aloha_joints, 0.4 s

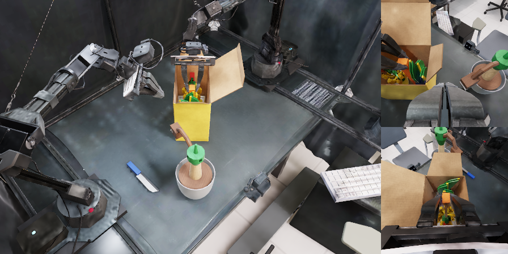R joints -20 3 14 51 59 -87, 16 -16 208, -51 54 -67, 72 70 1, 20. L joints 28 -20 24 -47 73 80, 4 129 295, -53 -54 -66, -71 70 0, 0. Camera -510 512 918, 45 -44 -78, -71 -71 0
[0.492, -0.348, 0.417, -0.822, 1.268, 1.400, 0.00, -0.343, 0.051, 0.253, 0.885, 1.022, -1.524, 0.32]

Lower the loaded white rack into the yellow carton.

[0.492, -0.348, 0.417, -0.822, 1.268, 1.400, 0.00, -0.344, 0.076, 0.266, 0.895, 1.015, -1.540, 0.00]
